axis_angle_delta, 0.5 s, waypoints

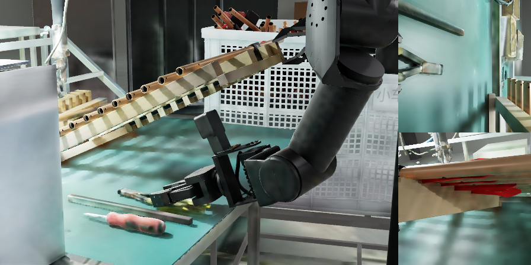R 163 -105 253, 83 35 -43, -45 -3 -89, 49. L 224 353 18, 93 2 -37, 2 -100 0, 42. Camera -338 1277 412, 45 -86 -24, -88 -47 0

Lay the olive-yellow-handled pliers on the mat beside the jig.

right position: -0.1 0.0 0.0; rotation: 0.33 -0.57 0.75 0.2; gripper: 0.6
left position: 0.0 0.1 -0.1; rotation: -0.34 -0.13 0.93 0.1; gripper: 6.2
